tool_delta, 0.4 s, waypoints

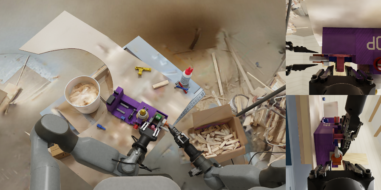R 139 1061 351, -63 -3 78, 1 -100 -3, 31. L 83 1037 387, 49 18 85, -87 -1 50, 32. Camera 1113, 1 90 44, 100 -1 0

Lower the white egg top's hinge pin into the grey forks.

R506507468519507506499 L485503471500500500499
